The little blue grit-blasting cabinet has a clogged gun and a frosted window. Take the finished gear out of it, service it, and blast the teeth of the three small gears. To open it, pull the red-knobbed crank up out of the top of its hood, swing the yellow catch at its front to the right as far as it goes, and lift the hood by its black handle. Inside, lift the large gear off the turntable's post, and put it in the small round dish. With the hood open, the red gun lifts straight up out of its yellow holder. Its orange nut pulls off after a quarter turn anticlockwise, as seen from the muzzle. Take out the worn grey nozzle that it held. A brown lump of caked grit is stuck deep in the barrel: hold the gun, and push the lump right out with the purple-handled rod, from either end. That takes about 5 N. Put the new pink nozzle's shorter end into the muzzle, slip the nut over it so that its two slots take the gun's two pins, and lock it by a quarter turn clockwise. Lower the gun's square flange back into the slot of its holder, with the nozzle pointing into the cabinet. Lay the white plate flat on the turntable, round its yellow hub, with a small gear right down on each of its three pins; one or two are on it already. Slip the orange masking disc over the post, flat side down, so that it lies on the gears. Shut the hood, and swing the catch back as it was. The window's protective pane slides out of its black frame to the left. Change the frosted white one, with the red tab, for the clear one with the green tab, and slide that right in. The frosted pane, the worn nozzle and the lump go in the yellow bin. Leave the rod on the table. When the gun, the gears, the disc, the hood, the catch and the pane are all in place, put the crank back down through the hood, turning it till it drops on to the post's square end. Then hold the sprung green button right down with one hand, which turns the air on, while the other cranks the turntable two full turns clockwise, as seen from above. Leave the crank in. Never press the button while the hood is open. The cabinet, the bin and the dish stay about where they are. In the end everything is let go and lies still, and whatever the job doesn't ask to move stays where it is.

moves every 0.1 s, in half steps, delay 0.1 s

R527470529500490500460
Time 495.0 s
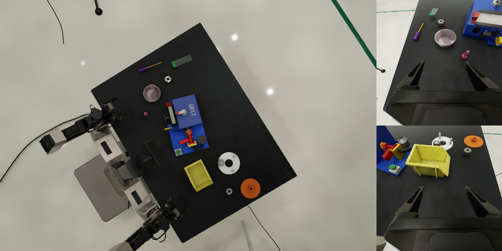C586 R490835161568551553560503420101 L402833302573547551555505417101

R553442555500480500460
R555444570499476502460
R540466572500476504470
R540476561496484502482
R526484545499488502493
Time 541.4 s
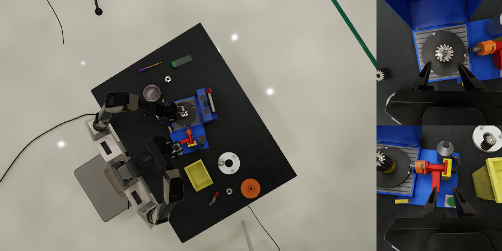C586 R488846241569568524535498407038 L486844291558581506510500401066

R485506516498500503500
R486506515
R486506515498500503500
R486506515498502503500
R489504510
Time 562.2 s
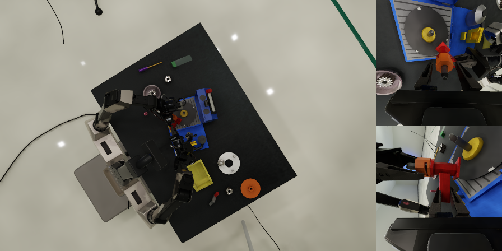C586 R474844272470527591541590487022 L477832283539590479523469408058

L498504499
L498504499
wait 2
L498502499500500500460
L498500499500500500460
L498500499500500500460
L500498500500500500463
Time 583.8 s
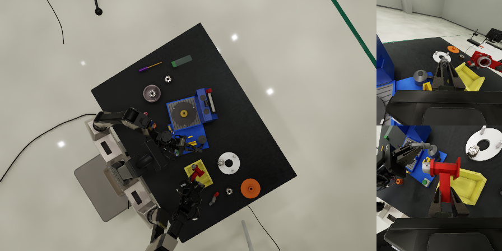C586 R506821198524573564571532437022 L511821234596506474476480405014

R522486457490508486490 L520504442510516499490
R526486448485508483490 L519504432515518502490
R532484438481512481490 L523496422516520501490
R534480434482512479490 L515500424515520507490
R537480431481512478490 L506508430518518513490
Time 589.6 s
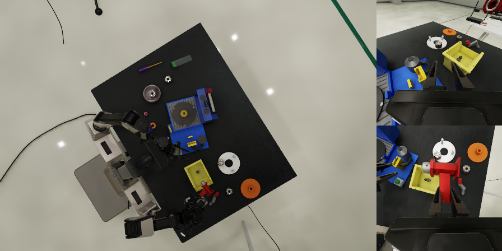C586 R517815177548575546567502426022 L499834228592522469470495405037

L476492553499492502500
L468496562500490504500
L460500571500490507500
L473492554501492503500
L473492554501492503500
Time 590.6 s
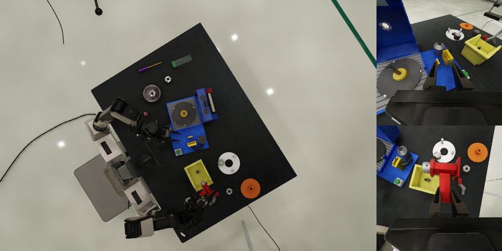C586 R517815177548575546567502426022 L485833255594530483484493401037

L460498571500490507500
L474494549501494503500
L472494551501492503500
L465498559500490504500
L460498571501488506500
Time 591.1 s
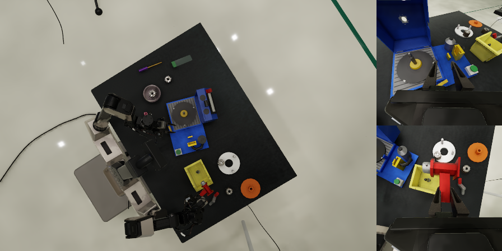C586 R517815177548575546567502426022 L478834268593534490492493401037

L472494551501492503500
L471496550501492503500
L465498559500492504500
L460500571500490507500
L471494553501492503500
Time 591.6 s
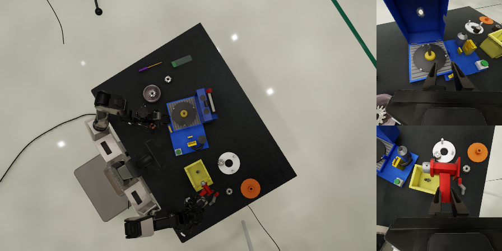C586 R517815177548575546567502426022 L471834281592539496499493400037

L471494553501490503500
L465498559500490504500
L458498570501488506500
L470494552501490503500
L470496552502490504500
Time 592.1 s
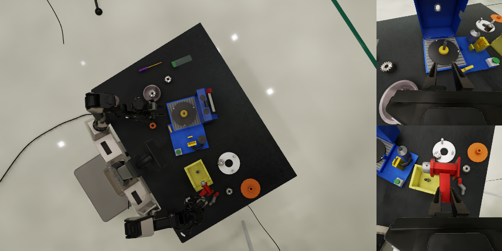C586 R517815177548575546567502426022 L464834295591542503506493400037

L465498559501492506500
L459500573501488506500
L471496553501488503500
L471498553502488504500
L466498557501492506500
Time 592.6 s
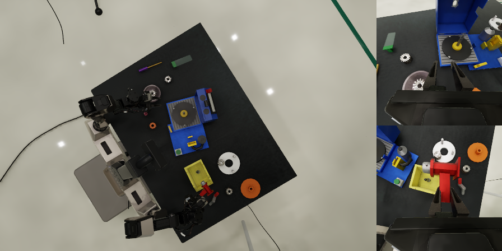C586 R517815177548575546567502426022 L457834307588546509513494401037

L461498573503488507500
L473494554502490504500
L472500551501490506500
L468506558499490509500
L461508573500488512500
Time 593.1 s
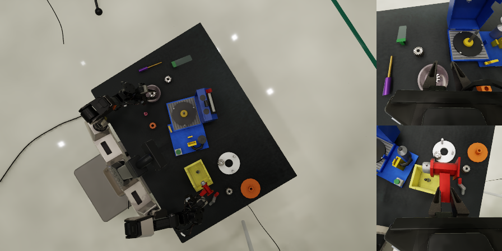C586 R517815177548575546567502426022 L449835320585551514520494402037

L472506551502492508500
L472512551500492512500
L468518555497494517500
L462522571497490519500
L474514549497492512500
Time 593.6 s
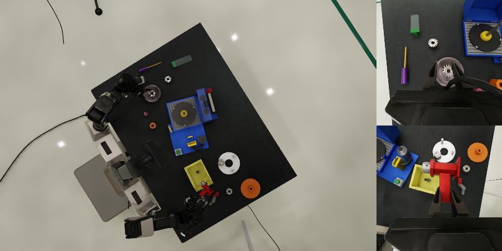C586 R517815177548575546567502426022 L442838333578560519526496404037

L474520545496494514500
L470528552494494520500
L464532565494492525500
L476522542495494516500
L476522542495494516500
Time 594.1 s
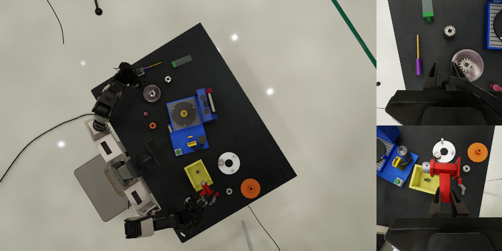C586 R517815177548575546567502426022 L435843344567571520531498405037

L471528550493496522500
L467530560493494522500
L476524542493494515500
L480520532494496513500
L481518530497496512500
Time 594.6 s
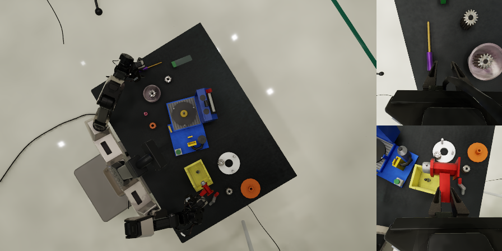C586 R517815177548575546567502426022 L429849355554582518535498406037

L482514532498496511500
L485516524498498511500
L487512520497498508500
L489508517498498506500
L490508515498498506500
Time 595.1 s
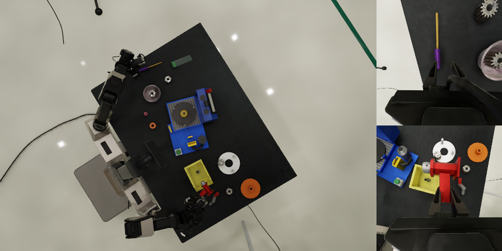C586 R517815177548575546567502426022 L426852361547586518537499407037

L491508514
L491508514500498504500
L491508514498498506500
L495504508
L498500503
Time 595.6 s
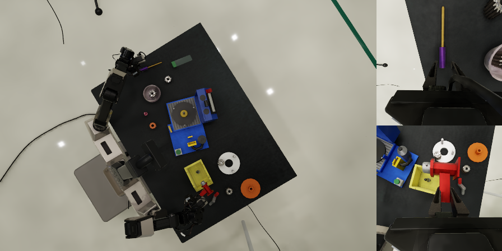C586 R517815177548575546567502426022 L424854364543589517538500407037

hold
hold
hold
L506516506
L514528509
L516536505
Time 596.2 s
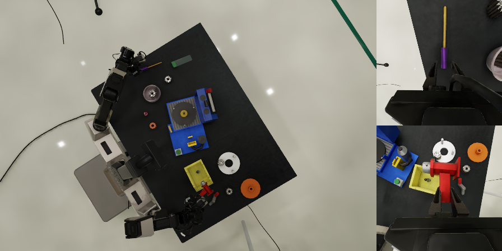C586 R517815177548575546567502426022 L424855365542589519538501407037

L514532500
L510528499
L508522498
L508520498
L508520498
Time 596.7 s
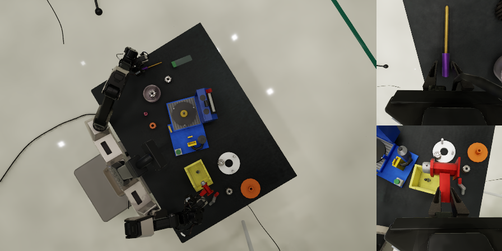C586 R517815177548575546567502426022 L427860367543589519537501407037

L508520498
L507518497
L503514495
L500508496
L500504496
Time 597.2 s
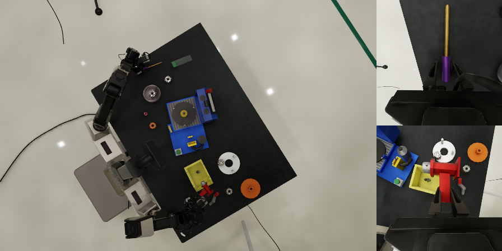C586 R517815177548575546567502426022 L428863367543589518537501407037

L500504496
L502504497
L502504497
L499502497
L499502497
L501500498500498500463
L500500500500498500463
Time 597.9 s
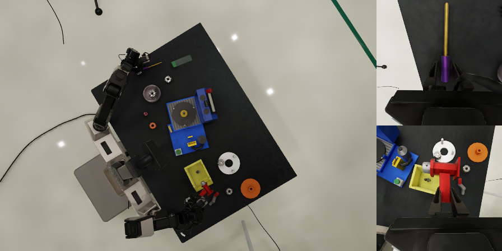C586 R517815177548575546567502426022 L428864367542589518538501407030

L500500500500500500477
L500500500500500500483
L500498500500500500483
L500498500500500500483
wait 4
R498514506503502514490 L500480500
R495528511508504529490 L500458500
R496534514509502534490 L513448482508508498490
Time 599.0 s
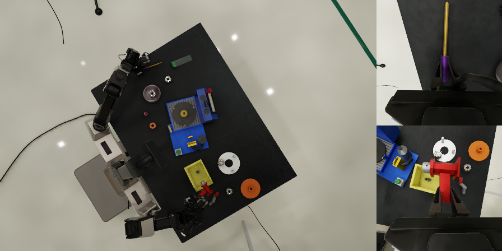C586 R516816177545576546566506425022 L428863365541590516539499408018

R498532511509502531490 L533442466519516493490
R500524507507504526490 L535450456519518493490
R500522507506504525490 L539462446519520496490
R499524509507504526490 L542470441521520497490
R498524511507504526490 L542476437519522496490
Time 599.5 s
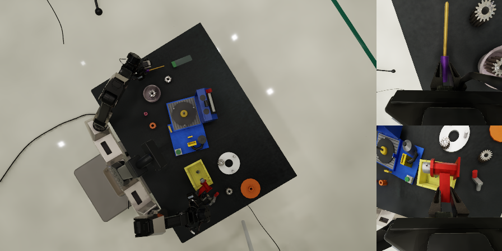C586 R515822179527582551561527425022 L434853358546586523528510405018

R496526510507504526490 L542474437520522494490
R496526510509502527490 L542474437521522492490
R496524510507502526490 L542476437519522493490
R497526508507504526490 L542476437520524494490
R496526510506504528490 L543476435520524494490
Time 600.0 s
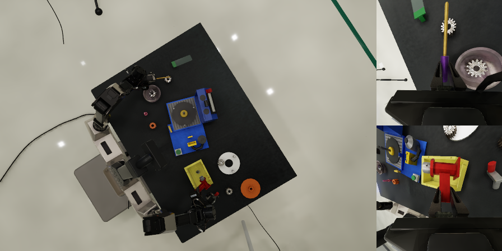C586 R514828182511582556552543426022 L443849343553580528513525404018

R496524510506504528490 L542476437519522493490
R496524510507502526490 L543476435519522493490
R495526511509502527490 L544476433520524494490
R494526510508502529490 L543476435518524495490
R494526510508502529490 L543476435519522493490
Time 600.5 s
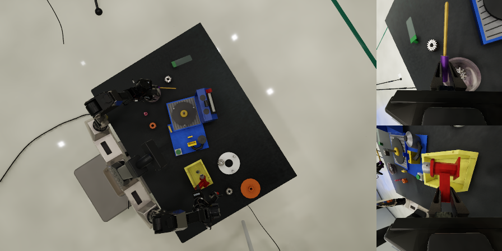C586 R513834183496580560539557428022 L452845329560574531497541409018

R494526513508502529490 L543476435519522493490
R494524513507502526490 L542480434516522493490
R493524512508502529490 L541480436516522493490
R491524511510502530490 L543478432519524493490
R494524510508502529490 L541482436518522495490
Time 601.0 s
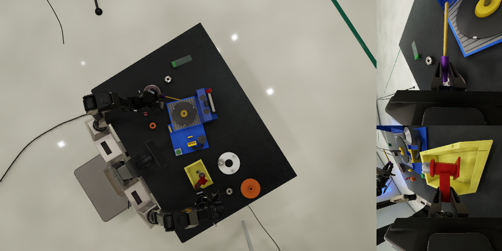C586 R512839186482573566524568431022 L462839315568566532484556419018

R494526510506502528490 L542482434515522495490
R493526512508502529490 L541484431517522496490
R493524512509502527490 L541482436516522493490
R493516507505500518490 L543480435517522492490
R495506504502500508490 L543480435519522493490
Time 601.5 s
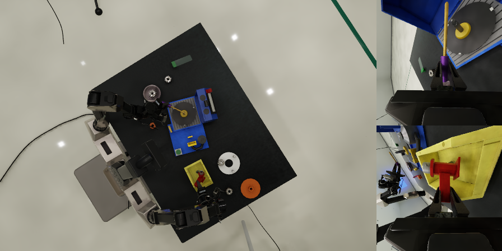C586 R511845187469564570508575435022 L470836301575559529472569433018

R495498504 L541482438515520495490
R497496505 L541482438518522495490
R497496505 L545480436520524494490
R497496505 L536484447513518494490
R496498502 L536484447516520493490
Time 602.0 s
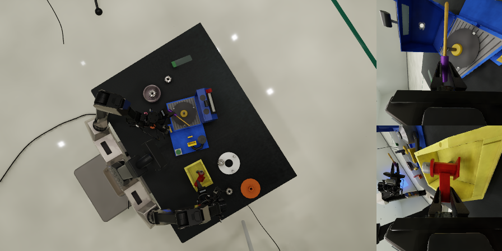C586 R511845188468563570507576435022 L479832287582552524464580452018

R496498502 L540482440523524493490
L532484454514516492490
L530490453515518495490
L536488447522524495490
L542480437524528492490
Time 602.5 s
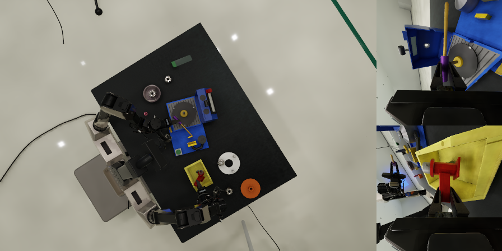C586 R511845188468563571507576435022 L487829276587545518460588474018

L542482437526530493490
L541486436526530493490
L541484438524528492490
L539484437524528492490
L539482437524530492490
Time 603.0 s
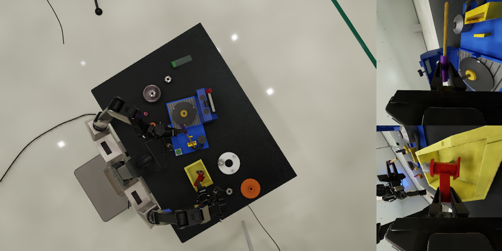C586 R511845188468563571507576435022 L496826261592539505461592507018

L539484437524530492490
L540484440525528494490
L540484440525528494490
L539482437524530492490
L539482437524530492490
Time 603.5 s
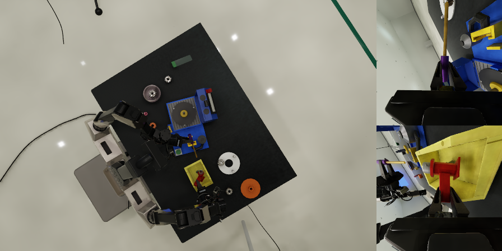C586 R511845188468563571507576435022 L505823247593535489471588538018

L538484439526528493490
L537482445523526493490
L533482452518522495490
L527484460513518494490
L516488475508510495490
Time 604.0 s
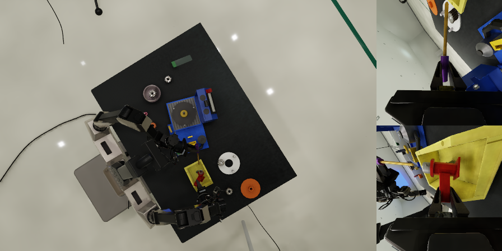C586 R511845188468563571507576435022 L513821234590535476486578561018

L513490480507508497490
L513490480507510497490
L513486480506510494490
L511488483505508496490
L509490482505508496490
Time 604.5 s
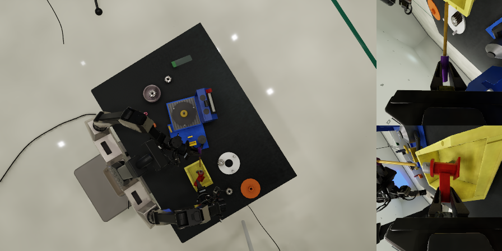C586 R511845188468563571507576435022 L516820230589536471492573567018

L511488483505508496490
L511488483504506498490
L509488486504506498490
L505488492
L503490495
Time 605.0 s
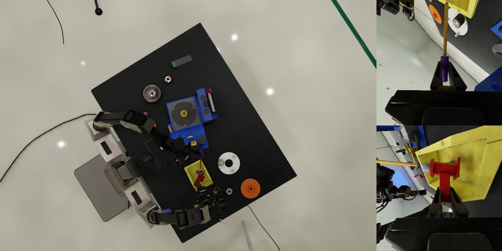C586 R511845188468563571507576435022 L517819227587537468496570571018

L502492497
L502492497
L502492497
L501490498
L501492498
L500492500
L500494500
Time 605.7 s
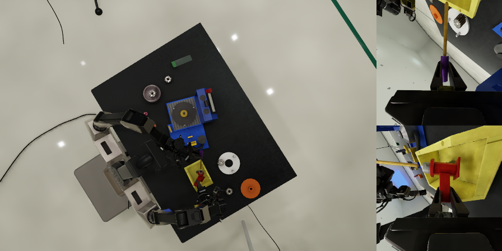C586 R511845188468563571507576435022 L518819226587536468497570571018

L502496501
hold
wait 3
L499504494
L498508489498498499490
L498512485
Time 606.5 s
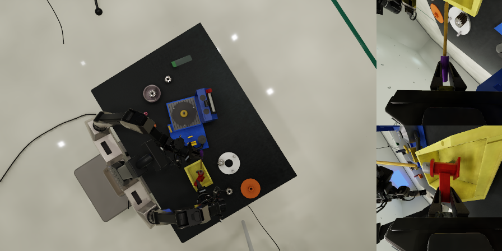C586 R511845188468563571507576435022 L518818226588535468498571571018

L497518479
L498526477
L499530476
L497534475
L499532476
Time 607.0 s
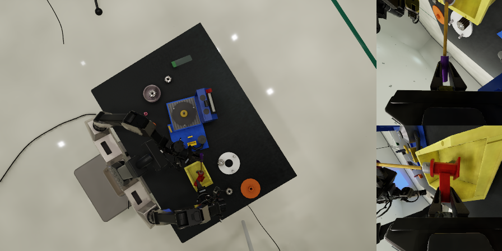C586 R511845188468563571507576435022 L518820222588534468499571570018

L499532476
L499526478
L500524481
L500522481
L500522481
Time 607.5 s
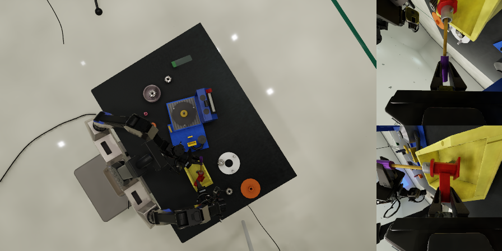C586 R511845188468563571507576435022 L518826217588534467499571571018

L501522479
L500522481
L499524478
L499526476
L498528473
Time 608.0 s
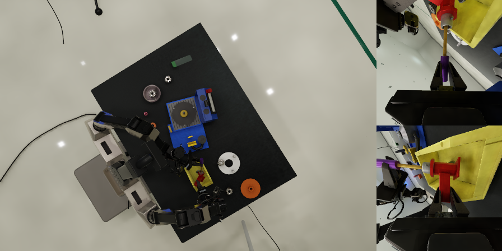C586 R511845188468563570508576435022 L519829215589534469498571571018

L495530473
L495530473
L495530473
L496528476
L495526478
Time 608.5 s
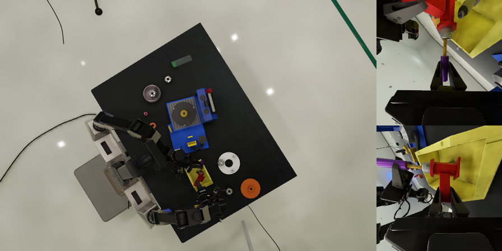C586 R511845188468563571507576436022 L519833210589534469498571571018

R502502497 L497520482
R504502498 L498516485
L498516485
L498512489
L498508492
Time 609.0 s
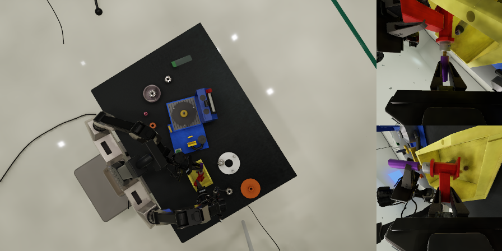C586 R511845188467563571506576435022 L519836207588535468498570571018

L498506496
L498506496
L498504496
L498504499
L498504496
L499504497
L498504499
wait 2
L498484515
L499468532
L499450547
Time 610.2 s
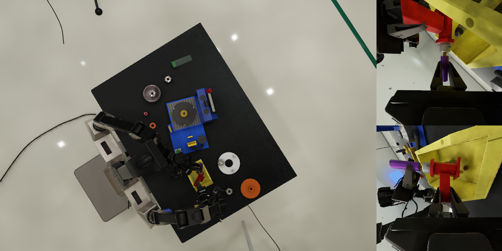C586 R511845188467563571506576435022 L518836207588535468498570571018

L502444553
L504444554
L502446553
L502446553
L501444555
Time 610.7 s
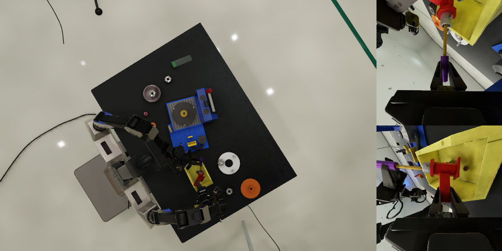C586 R511845188467563571506576435022 L517826217588536468498570571018

L502446553
L503450552
L486462560494494498490
L469472568488492500490
L463478566487492501490
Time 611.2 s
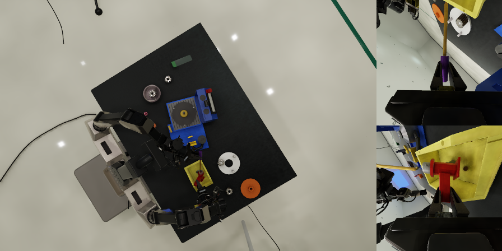C586 R511845188467563571506576435022 L515817227588535467497572569018

L458480566487490501490
L454484566485490502490
L447490568483490504490
L468490551490492501490
L468488551490492501490
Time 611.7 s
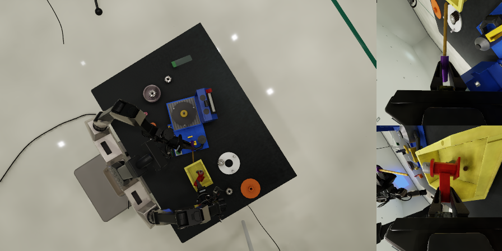C586 R511845188467563571506576435022 L504816240588535469490580559018

L459490554485490502490
L447492568485488505490
L466488550490492501490
L466486550491492499490
L458490556486492500490
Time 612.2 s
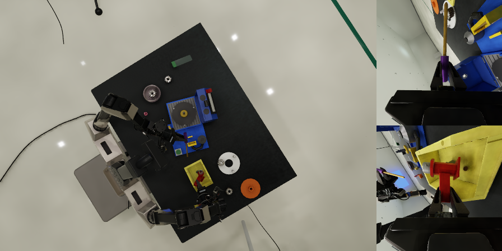C586 R511845188467563571506576435022 L495815250589534470483586549018

L447494566483490504490
L466488550490490501490
L465488549491490499490
L456492555487490501490
L446494567485490505490
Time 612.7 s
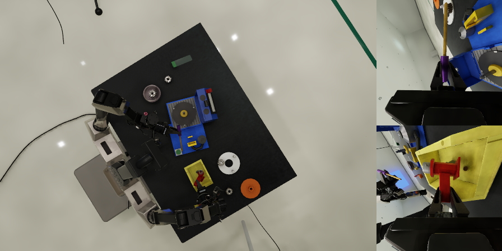C586 R511845188467563571506576435022 L486814261590534472478590537018

L465488549490492501490
L464488550492490502490
L456492555486490503490
L447494566486488503490
L465490549493490500490
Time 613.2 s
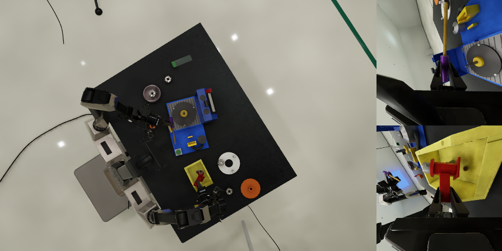C586 R511845188467563571506576435022 L475814272590534472472593524018

L463494548492490502490
L454498554487490506490
L446498567486486508490
L465494549493488503490
L463502548494488506490
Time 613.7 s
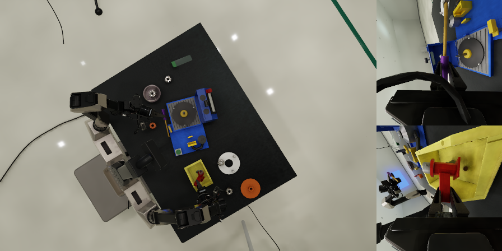C586 R511845188467563571506576435022 L466814282590536473466593512018

L453512548487490513490
L448516560488484516490
L450518561490482520490
L448528557488484526490
L462520545493486519490
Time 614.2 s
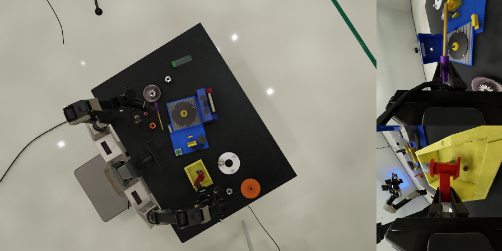C586 R511845188467563571506576435022 L454819293586545476452588497018

L467520545493486519490
L459532543488488526490
L453542553488482535490
L455544552486482536490
L456544548486484534490
